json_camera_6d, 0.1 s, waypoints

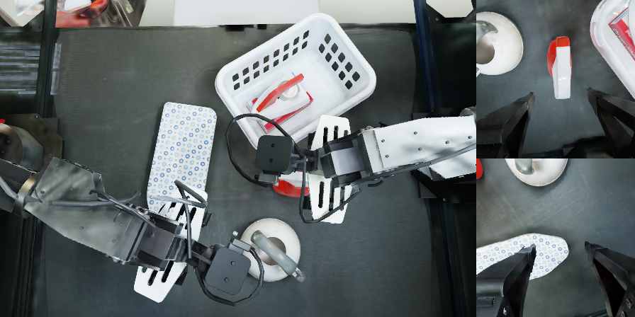R -74 132 576, 19 27 94, -40 90 -18, 52. L 124 34 609, -14 17 98, 12 -98 19, 60. Camera 773, -1 -19 -98
{"right": {"position": [-0.074, 0.132, 0.576], "rotation": [0.897, 0.343, -0.278, -0.398, 0.900, -0.176], "gripper": 0.052}, "left": {"position": [0.124, 0.034, 0.609], "rotation": [-0.983, -0.142, -0.117, 0.119, -0.975, 0.185], "gripper": 0.060}}

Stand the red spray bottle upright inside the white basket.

{"right": {"position": [-0.074, 0.133, 0.575], "rotation": [0.896, 0.345, -0.279, -0.400, 0.899, -0.176], "gripper": 0.053}, "left": {"position": [0.124, 0.034, 0.611], "rotation": [-0.984, -0.139, -0.113, 0.117, -0.976, 0.182], "gripper": 0.061}}
